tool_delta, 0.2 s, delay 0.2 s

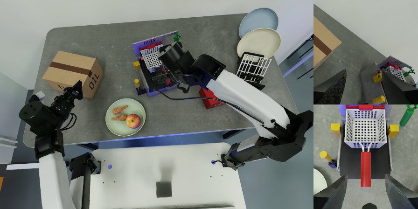R 38 533 358, -22 78 59, 94 0 35, 49. L -307 541 301, 16 25 95, 73 -68 5, 46. Camera 801, -1 92 38, 100 2 0

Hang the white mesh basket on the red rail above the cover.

R495502500499497500501 L500500500500500500501
